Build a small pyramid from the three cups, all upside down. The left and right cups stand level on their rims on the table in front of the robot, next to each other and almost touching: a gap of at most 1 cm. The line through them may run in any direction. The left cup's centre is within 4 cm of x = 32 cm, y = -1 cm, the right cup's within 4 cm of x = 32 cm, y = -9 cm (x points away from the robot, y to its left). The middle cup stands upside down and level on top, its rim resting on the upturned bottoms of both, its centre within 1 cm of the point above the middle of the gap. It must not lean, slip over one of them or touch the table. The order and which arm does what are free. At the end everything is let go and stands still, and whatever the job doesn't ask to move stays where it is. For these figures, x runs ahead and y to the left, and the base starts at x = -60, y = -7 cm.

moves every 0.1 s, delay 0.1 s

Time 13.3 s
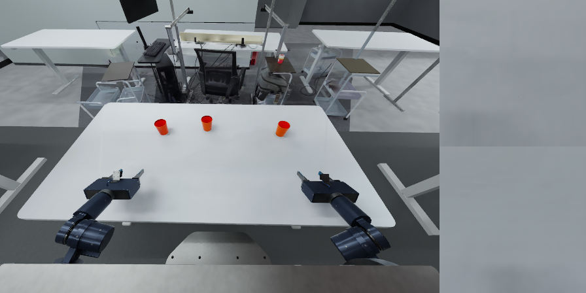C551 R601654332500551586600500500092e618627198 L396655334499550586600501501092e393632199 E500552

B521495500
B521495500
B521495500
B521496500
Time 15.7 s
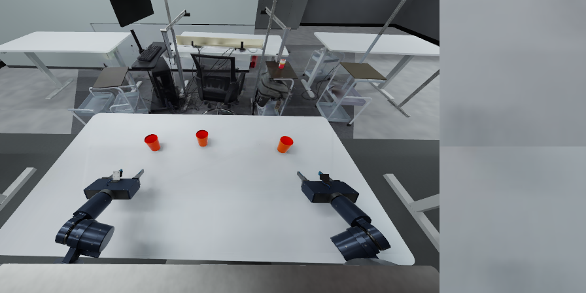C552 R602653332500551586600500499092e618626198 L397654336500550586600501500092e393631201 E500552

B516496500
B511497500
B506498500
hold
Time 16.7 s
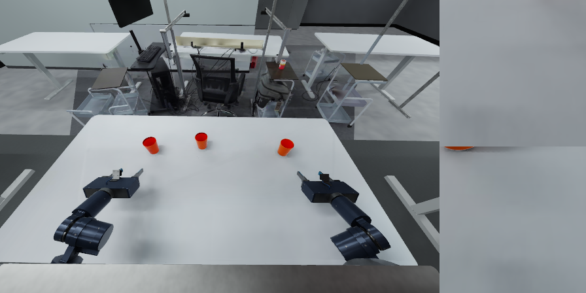C553 R604655332500551586600500500092e621628198 L400654336499553585600501500087e395635209 E500552

L505467526489501500500
L508468538489502501500
L509474547489502501500
L510485550488501500500
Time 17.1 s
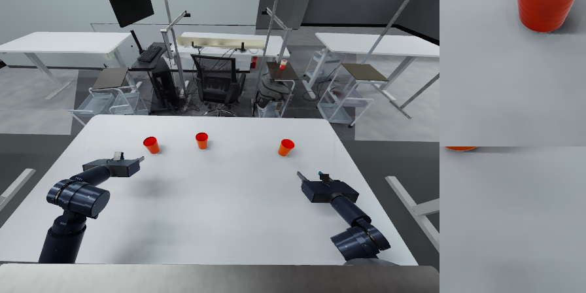C553 R604655332500551586600500500092e621628198 L403645348501566575600501498086e393637236 E500552

L511495552488501500500
L509499544489502500500
L507501534489502500500
L505499524492501500500
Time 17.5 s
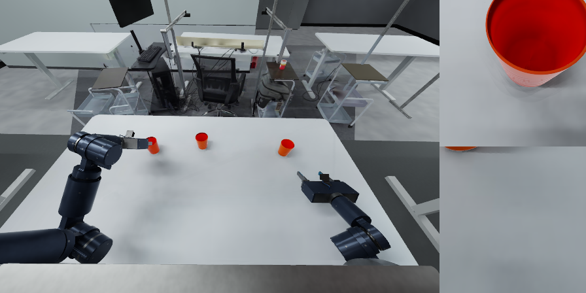C553 R604655332500551586600500500092e621628198 L406644367502579562600501496086e393628267 E500552

L503498515495500500500
L501498506
L501498502
hold
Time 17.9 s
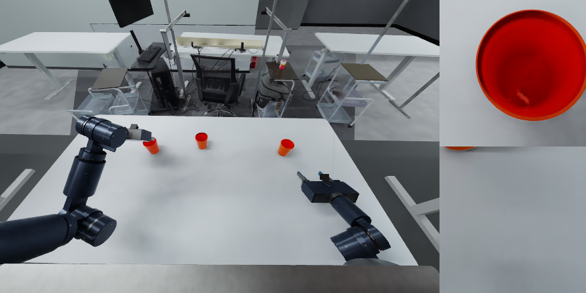C553 R604655332500551586600500500092e621628198 L407644372502582557600501496086e394623276 E500552

hold
L504501504
L508502508
L507511507
L506520506
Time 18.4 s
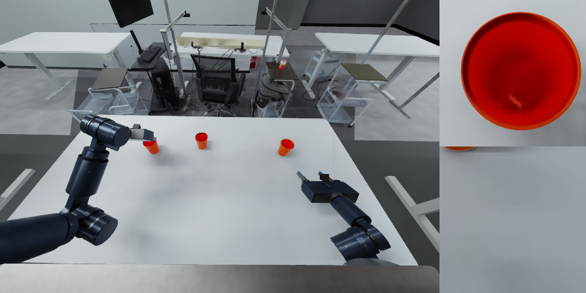C553 R604655332500551586600500500092e621628198 L409645374502583556600500495086e395622276 E500552

L504522503
L501520500
L500513500
L500507500
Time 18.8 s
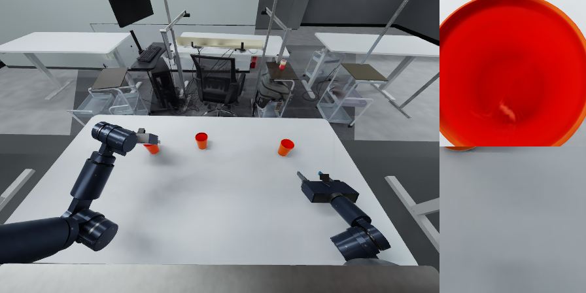C553 R604655332500551586600500500092e621628198 L411654375503583556600500495086e396624274 E500552

L500503500500500500460
L500501500500500500460
L500500500500500500460
L500500500500500500460
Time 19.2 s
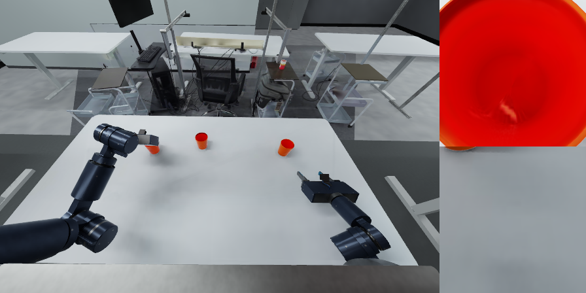C553 R604655332500551586600500500092e621628198 L411655375503583556600500495067e396625273 E500552

L500499500500500500460
L500499500500500500460
R499490500500499501490 L500492500
R499480500500499502490 L500484500
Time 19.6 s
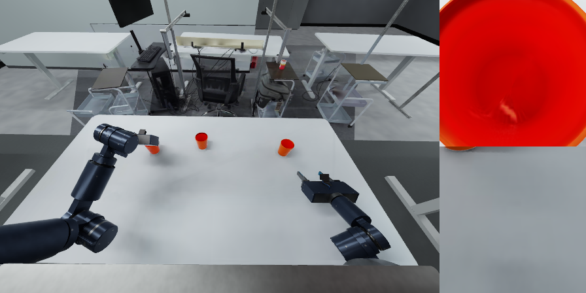C553 R604655331500551586600501500089e622628199 L411655375503583556600500495067e396624273 E500552

R494462501499498508500 L503469499500500494490
R489446502497497515500 L507456498500500488490
R474447504496495520500 L518455494500500481490
R458451505495494523500 L527456490500500476490
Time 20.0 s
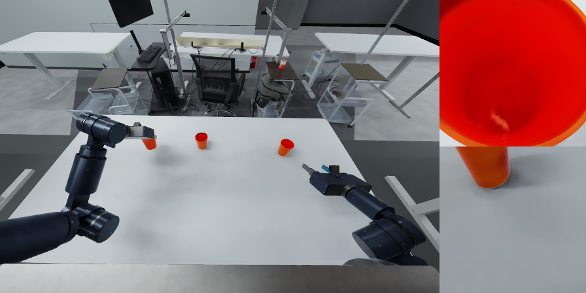C553 R600637332488552584598517503083e629629208 L413641374513582556599487496066e397622277 E500552

R446465507495494524500 L536465486499499474490
R439477508495494525500 L543474484499499474490
R435482508495494525500 L547480482500500474490
R435485508495494525500 L547485481500500474490
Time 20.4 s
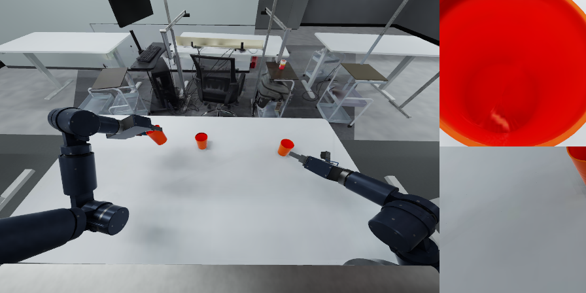C553 R577624335461549578585552509083e626633226 L430627368542571556587451497066e405621277 E500552

R436485508495494525500 L547485481499500473490
R434485508495494525500 L548485480499500473490
R434485508495494525500 L548485481499499473490
R435486507494494525500 L547485481499499473490
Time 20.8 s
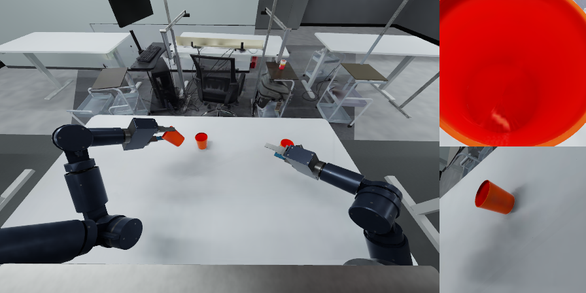C553 R549618338439536570559580510083e612636233 L450621360566550556561421498066e418626267 E500552

R435485507494495526500 L547484480499500473490e520512460
R436486508494495526500 L547486480499500474490e514512457
R444487506495494525500 L539488483499499475490
R453488505495495524500 L533489486499499475490
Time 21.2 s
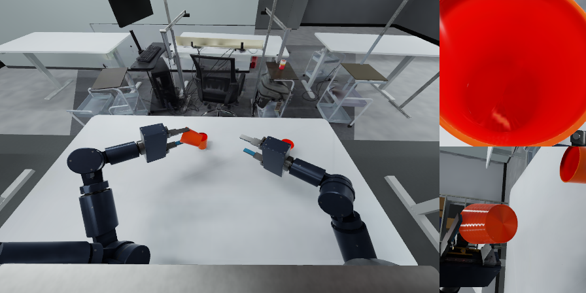C553 R521613341423515562523597505083e597637235 L470615352580520557525403500066e428630251 E500552

R470492504496497517500 L522492490499500482490e499507473
R483495502498498510500 L512496494499500489490e484510482
R492498501499499505500 L505500497500500495490
hold
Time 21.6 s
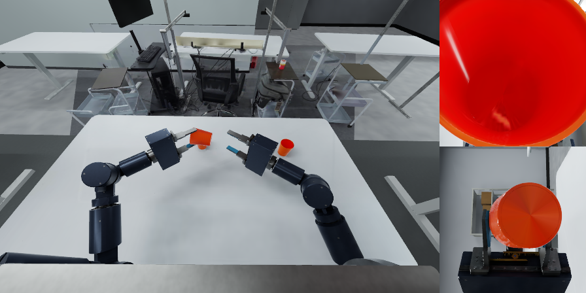C553 R509610343418500558501600501083e592636236 L479612349582502557501400501066e430632241 E500552

hold
hold
hold
R495501502500501500487
R489503504500501501487
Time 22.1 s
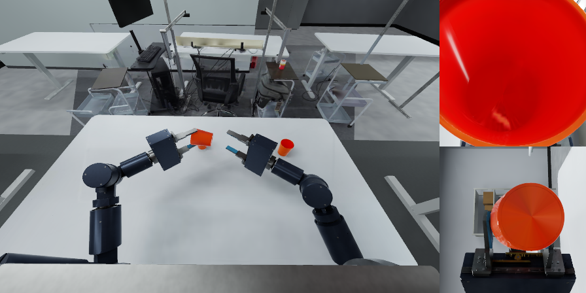C553 R509610343418500558500600501079e591636236 L479612349582501557501400501066e430632240 E500552

R479506507500503502500
R472508510500505503500
R468504509500506504500
R468499507500506504500
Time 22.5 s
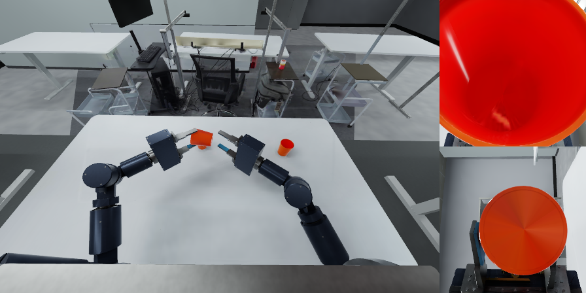C553 R499613346422497562497600501072e583634235 L479612349582501557501400501066e430632240 E500552

R473497505500505503500
R477496504500505503500e479492495
R485497502500504503500e489495497
R492499501500503502500
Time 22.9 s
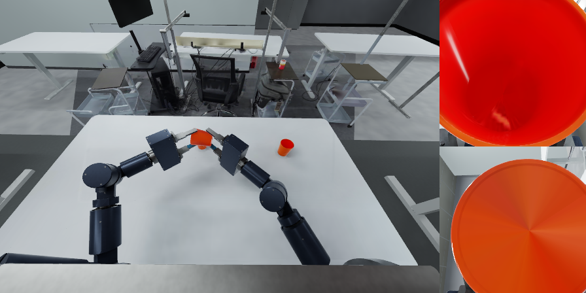C553 R488612349428493569492600502072e571631232 L479612349582501557500400501066e430632240 E500552

R496499501500501501460
R498499500500500500460
R500499500500500500460
R500499500500500500460e505501503
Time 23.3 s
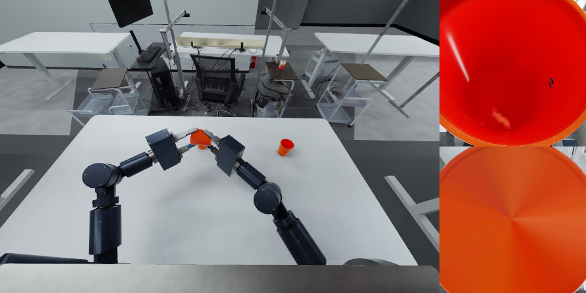C553 R486612349428493569491600502057e570630231 L479611349582500557500400501066e430632240 E500552

R500499500500500500460e505501503
hold
hold
hold
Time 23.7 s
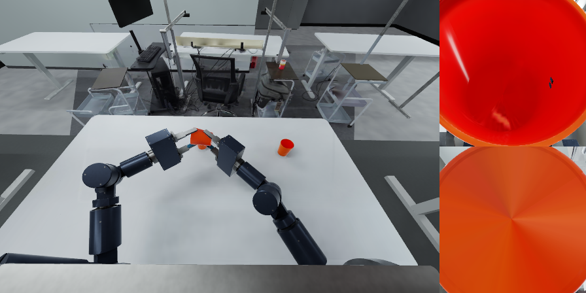C553 R487612349429493570491600502057e571631232 L479611349582500557500400501066e430632240 E500552

L500500500500500500515
L500499500500500500515
L500499500500500500510e481507498
Le475509498
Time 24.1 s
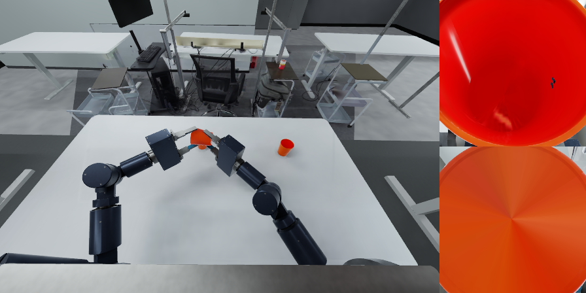C553 R486612349429492570491600502057e571631232 L479611349582500557500400500082e429632240 E500552

R503501500 L493501499
R507502500 L486500500
R508508499501499496490e521506508 L473499498e462509500
R507515498502497493490e528507512 L461498497e453509500
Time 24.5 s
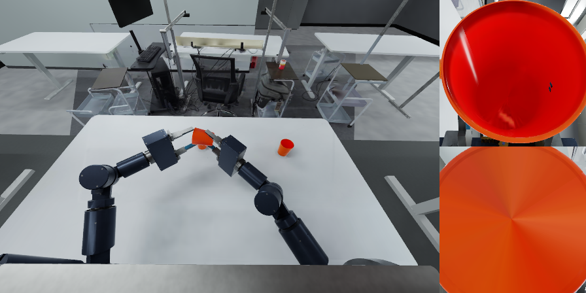C553 R488613349428493569492600502057e573632233 L475612348582501557501400501082e422635240 E500552

R498519498506493484490 L464500491
R488519497507491478490 L473499485
R485518498508490476490 L483500487
R486518498508489476490 L491500492
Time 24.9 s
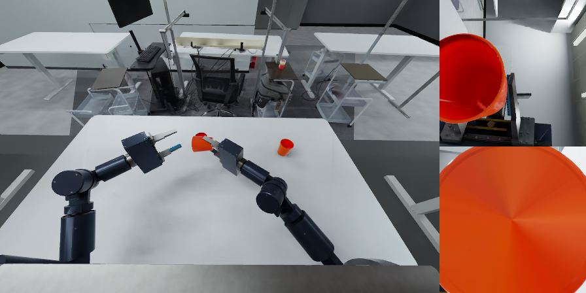C553 R486621347421506561516598510057e582633242 L460611345582500558501400499082e410637237 E500552

R486519497508489475490 L496498496
R486519497509489474490 L500498499
R487518498508489475490
R487518499508489475490
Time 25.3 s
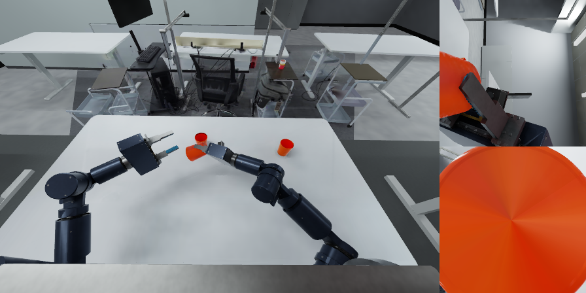C553 R479629346419530550548584527057e585629257 L458612343582500558501400499081e408637236 E500552

R489519499509489475490
R491520499509489475490
R492521499508489475490
R494522499508489475490
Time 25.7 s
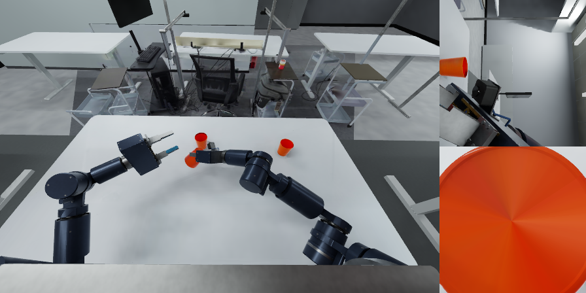C553 R475639345427555542569556547057e582620271 L459612343582501557501400500081e407637236 E500552

R496521499508489475490
R497519500508489476490
R499517500508490477490
R500515500508490477490
